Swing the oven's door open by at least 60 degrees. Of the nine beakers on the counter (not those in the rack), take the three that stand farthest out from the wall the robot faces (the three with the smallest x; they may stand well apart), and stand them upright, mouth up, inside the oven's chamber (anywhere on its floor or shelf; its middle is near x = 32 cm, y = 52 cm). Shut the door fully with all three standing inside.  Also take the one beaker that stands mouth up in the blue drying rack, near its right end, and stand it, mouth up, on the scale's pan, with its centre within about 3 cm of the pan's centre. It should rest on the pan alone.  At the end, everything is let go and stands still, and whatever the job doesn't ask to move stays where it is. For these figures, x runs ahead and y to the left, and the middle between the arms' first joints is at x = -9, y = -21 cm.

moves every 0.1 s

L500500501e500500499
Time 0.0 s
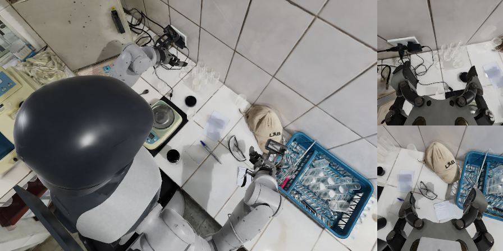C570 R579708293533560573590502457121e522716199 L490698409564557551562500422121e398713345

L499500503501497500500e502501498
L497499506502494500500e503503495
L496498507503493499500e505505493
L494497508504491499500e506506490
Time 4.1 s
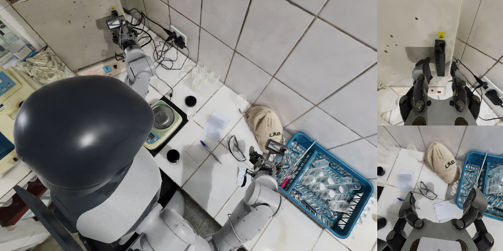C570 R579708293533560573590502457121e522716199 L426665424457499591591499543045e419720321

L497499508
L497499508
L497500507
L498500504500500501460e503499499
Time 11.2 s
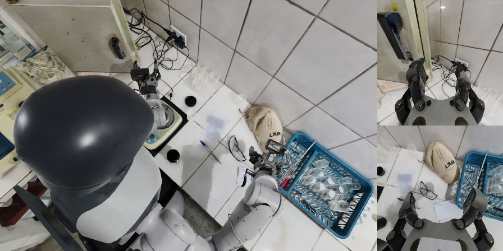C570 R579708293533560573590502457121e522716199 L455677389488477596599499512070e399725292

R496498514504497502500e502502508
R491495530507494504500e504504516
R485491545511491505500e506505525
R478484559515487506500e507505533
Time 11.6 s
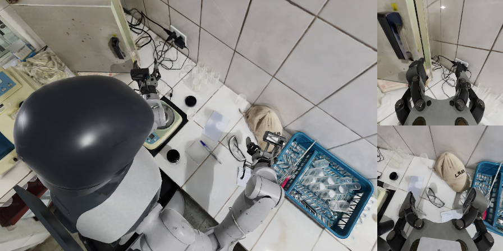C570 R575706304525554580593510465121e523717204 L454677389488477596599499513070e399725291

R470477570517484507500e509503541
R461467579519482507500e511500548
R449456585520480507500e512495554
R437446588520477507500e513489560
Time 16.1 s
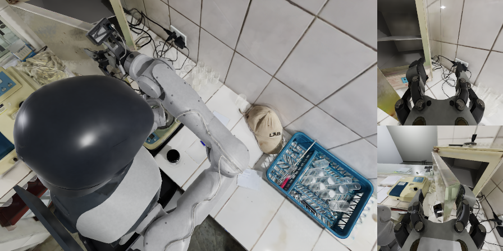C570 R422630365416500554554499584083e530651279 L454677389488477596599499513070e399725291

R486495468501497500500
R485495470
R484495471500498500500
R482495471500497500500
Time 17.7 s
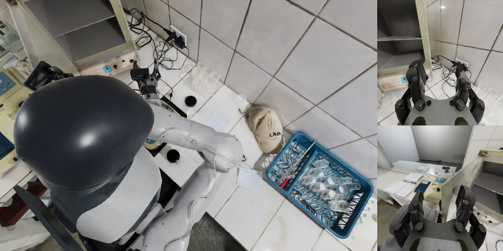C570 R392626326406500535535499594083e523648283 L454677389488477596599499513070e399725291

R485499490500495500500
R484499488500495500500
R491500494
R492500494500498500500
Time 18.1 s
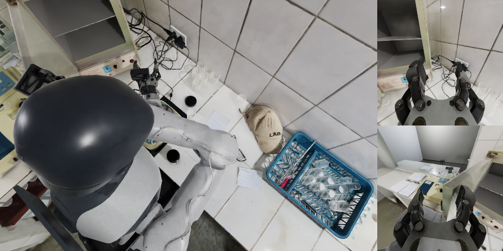C570 R387626323405500531531499595083e520647284 L454677389488477596599499513070e399725291

R491499495500497500500e496493501
R491499495e496492501
R493501496501498500500
R494501496
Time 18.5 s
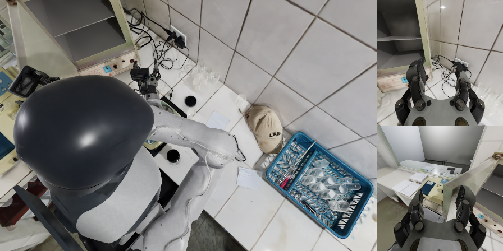C570 R384626321404499528528499596083e519645285 L454677389488477596599499513070e399725291

R494501497500498500500
R494500497
R494500497e497492500
R496500498e499491498
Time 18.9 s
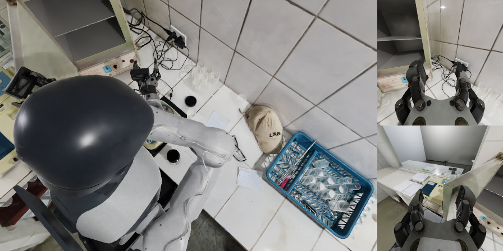C570 R381626320403499526526499597083e517644285 L454677389488477596599499513070e399725291

hold
hold
hold
hold
R505496502e503502499
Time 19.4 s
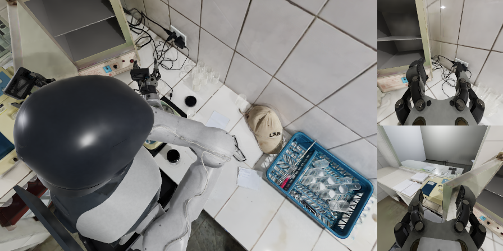C570 R381626319403500526526499597083e518644285 L454677389488477596599499513070e399725291

R518486509501502503500e510508497
R539472520501507507500e520518492
R561464530502512509500e528528487
R584460537502516511500e534537481
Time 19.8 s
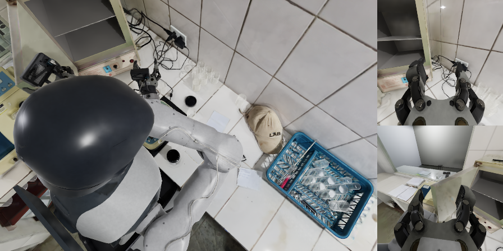C570 R394617326406493534534499594083e524649282 L454677389488477596599499513070e399725291

R607465544500521512500e538545473
R629475547499526512500e539552464
R648492544497530511500e537556454
R663512536494534510500e533558443
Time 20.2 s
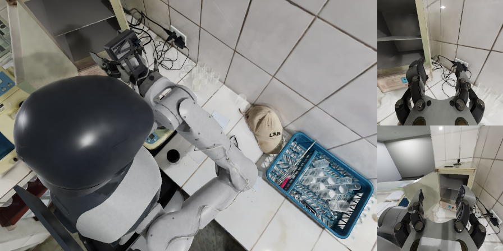C570 R451608347430480568568508573083e540671267 L454677389488477596599499513070e399725291

R601514518496521506500e518535463
R603526509494522504500e514533457
R637546500489532502500e514539440
R605535500492524503500e510527454
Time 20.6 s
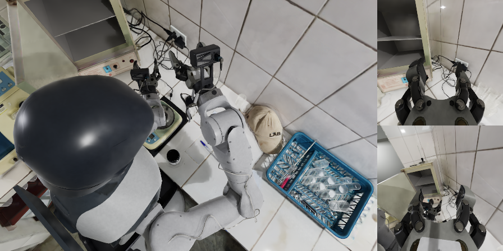C570 R494618351458485589588517545083e547685249 L454677389488477596599499513070e399725291

R596543486490523501500e505523451
R620561469484531499500e503523435
R637572451480537498500e500519421
R616568439478534496500e496508425
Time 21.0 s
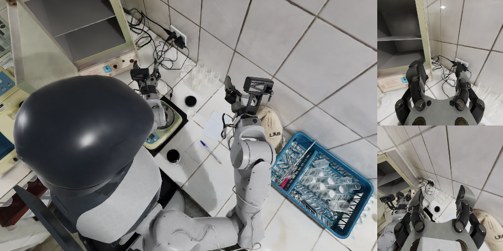C570 R540640341496505600598521503083e548693226 L454677389488477596599499513070e399725291

R595558434478531494500e494498432
R575545434480526493500e493492441
R556534440483521494500e492488450
R541523450486517495500e493486461
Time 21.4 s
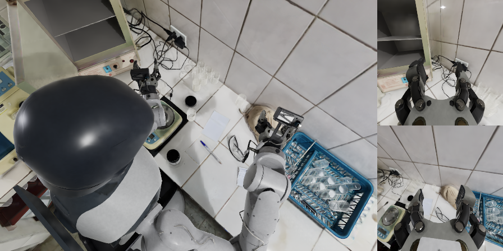C570 R574661312537532587591506459083e546691201 L454677389488477596599499513070e399725291

R527515463489512495500e495488473
R514507478493507497500e497492484
R505504491497503499500e499496493
R501501497
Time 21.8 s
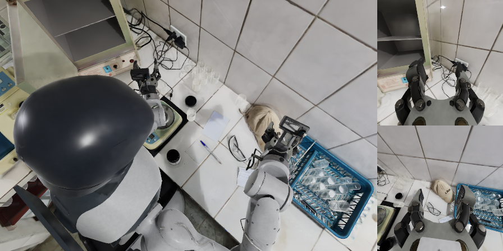C570 R580664305545537581587499451083e545688195 L454677389488477596599499513070e399725291

hold
hold
hold
L501506504497501500500e500500501
L504523512489504500500e499501503
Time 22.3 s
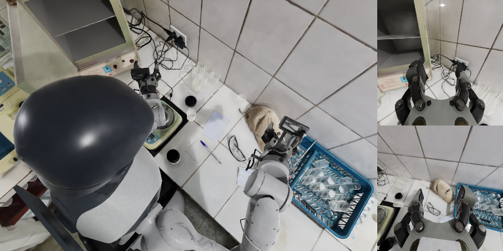C570 R580664304546537581587499451083e545688195 L455681390489482598599500511070e399725292

L506544520479506500500e497501506
L508559522473508501500e495502510
L510566517470511501500e494502512
L510566508469512500500e493502512
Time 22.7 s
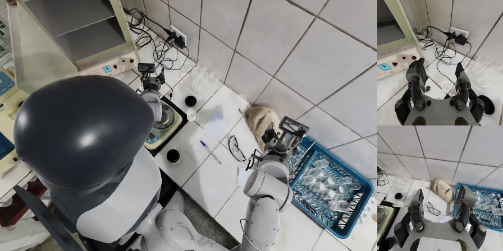C570 R580664304546537581587499451083e545688194 L460708397504524597600502495070e397725295

L509559499470512500500e494501512
L507547492474511501500e495501511
L504532491481509501500e496501509
L502517494489506501500e498500506
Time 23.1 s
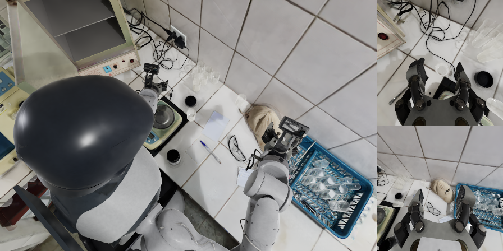C570 R580664304546537581587499451083e545688194 L464727393518556581598499479070e395726299

L500504499496502500500e500500503
hold
L500498501
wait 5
L502509499
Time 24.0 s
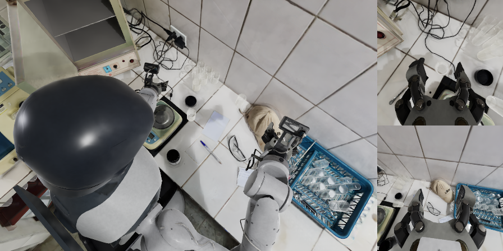C570 R580664304546537581587499451083e545688194 L464728393519557580598498479070e395726299

L504519499
L502526499
L501523500e499499490
L500519501e501499490
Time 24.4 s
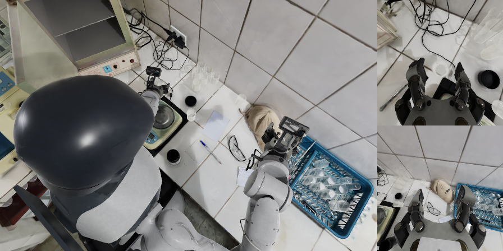C570 R580664304546537581587499451083e545688194 L465735394519556580598498478070e394726297

L500515500
L499512500
L499511500
L499511500
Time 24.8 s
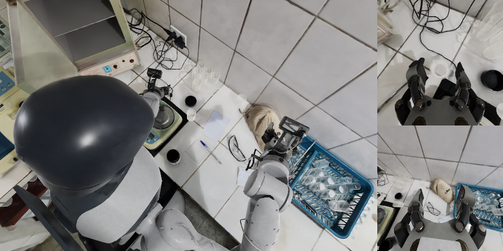C570 R580664304546537581587499451083e545688194 L465739394519557580598498478070e394726296

L499510500
L499510501
L499510501
L498508500
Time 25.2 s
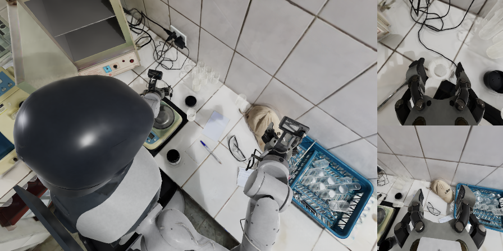C570 R580664304546537581587499451083e545688194 L466742395519557580598498478070e393726295

L498505499500499501460
L499503500500499501460
L500502499500500500460
L500502499500500500460
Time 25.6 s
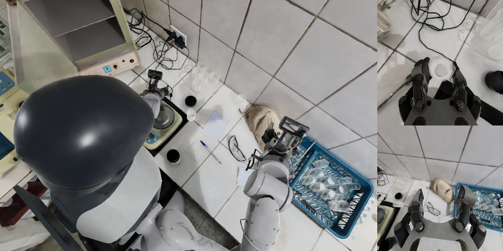C570 R580664304546537581587499451083e545688194 L465743395519557580598498479049e393726295

L500502499500500500460
L500502499500500500460
hold
hold
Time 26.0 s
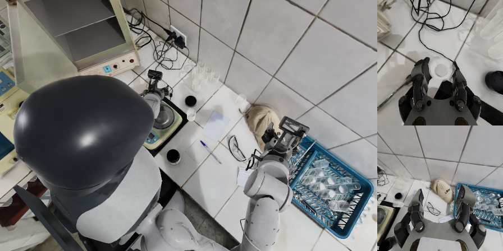C570 R580664304546537581587499451083e545688194 L465743395519556581598498479049e393726295

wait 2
L500487499
L500474499
L500452503
L499440506503499499490
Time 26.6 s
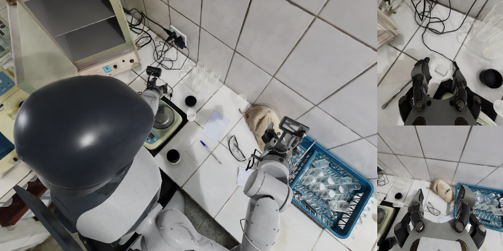C570 R580664304546537581587499451083e545688194 L464736394518559579598499479049e395726297

L490442513506496498490
L483450519508495497490
L477463521508494498490e512499500
L476470521508494499490e511499496
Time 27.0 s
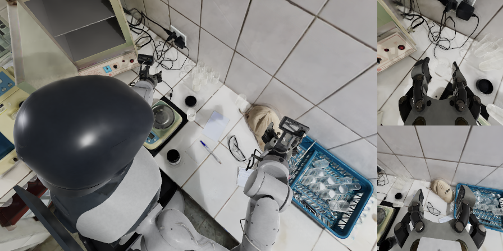C570 R580664304546537581587499451083e545688194 L457716401513551585599500485049e400726301

L476475519507494498490
L475474520507493498490
L474475518507493499490
L473475517507492499490
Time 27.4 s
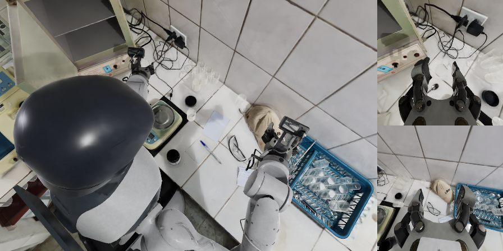C570 R580664304546537581587499451083e545688194 L447708408505544590600499495049e401726302

L470476514506491499490e507499500
L468477512506491499490e509499499
L467481508504490499490
L465483506503489500490
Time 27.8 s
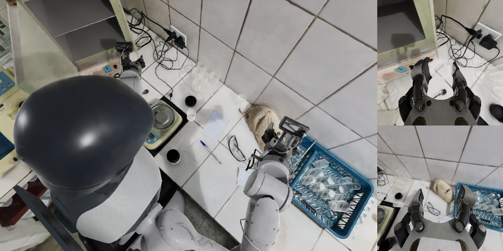C570 R580664304546537581587499451083e545688194 L434702412493539592600500508049e403726302

L465484503502488499490
L464486501502488499490
L464487500502488499490e513498496
L464488499501487499490e516497495
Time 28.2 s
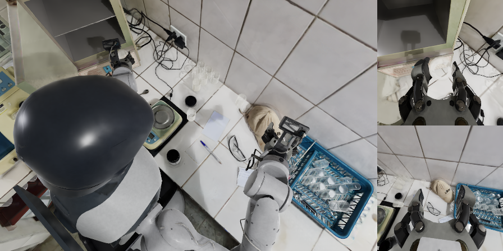C570 R580664304546537581587499451083e545688194 L419698412477539589597499525049e406725302

L465489498501488499490
L464488498501488500490
L463488498501487500490
L464488499501488499490e517496504
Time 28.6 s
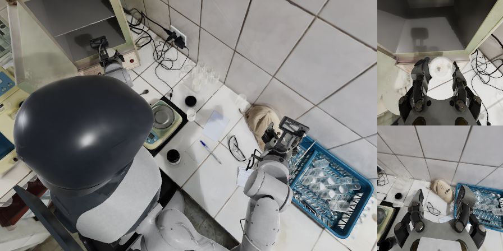C570 R580664304546537581587499451083e545688194 L407696411464539585592500540049e409725303

L464489499501488499490e519495505
L463489499501488499490
L464491504499489498490
L464492508498490498490e519493523
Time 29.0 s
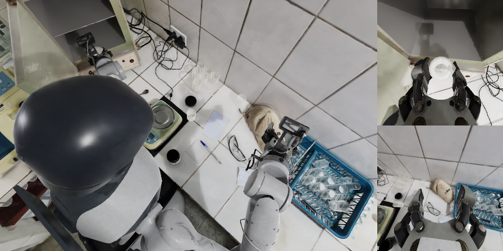C570 R580664304546537581587499451083e545688194 L391693412450541576584499555049e415723308

L466494513497492497490e523490527
L468498516495494495490
L469499519494495494490
L469498521495495494490e518482539
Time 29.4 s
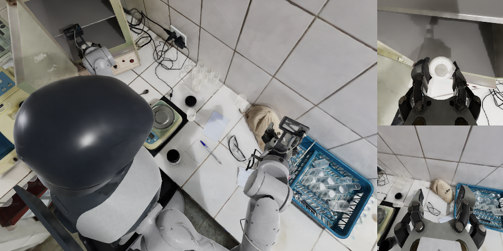C570 R580664304546537581587499451083e545688194 L378694418448551568579500561049e420719321

L472498522496496495490e521479535
L477500520497497495490
L483498514498498497490
L486498512e514485515
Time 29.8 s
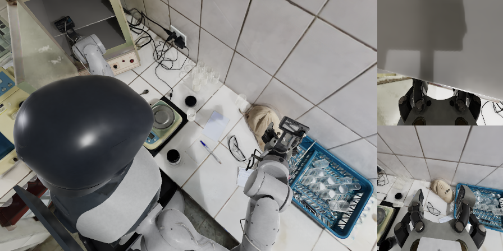C570 R580664304546537581587499451083e545688194 L370695426448556564577499563049e424713332

L488498512e519484511
L490500510
L491500508
L492498507e511488507
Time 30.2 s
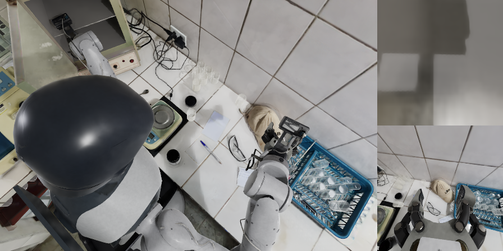C570 R580664304546537581587499451083e545688194 L366695430448557564577499563049e428709335

L494498505e516486506
L497501503
L496503503
L496503503
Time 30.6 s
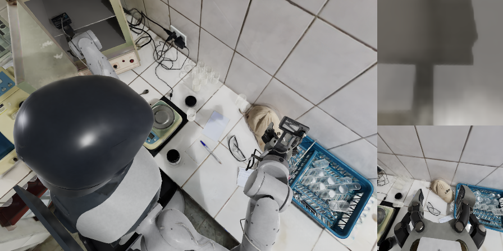C570 R580664304546537581587499451083e545688194 L365697431449557564577498563049e432707336

L496502503e507494502
L496500501e508493502
hold
hold
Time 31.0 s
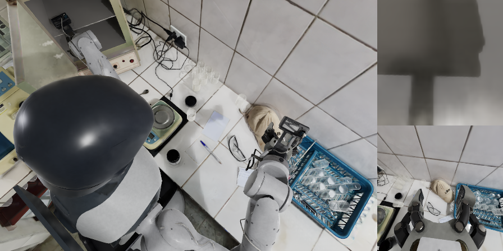C570 R580664304546537581587499451083e545688194 L364697432448557564577498564049e433705336

hold
hold
L499499499500499500514
L499499499500499500511
L500500500500500500509
